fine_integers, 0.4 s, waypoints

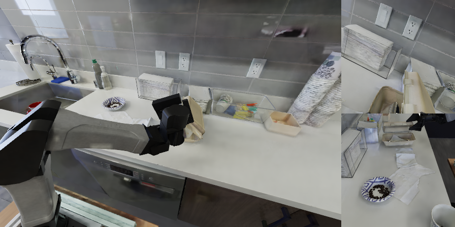R 449 -278 150, 96 27 -4, 27 -90 35, 74. Camera 22 -369 482, 76 22 -61, 30 -95 3
44860,-27843,14982,21184,6892,21315,7400

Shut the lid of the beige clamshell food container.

44788,-27348,13372,22486,5879,21423,7400
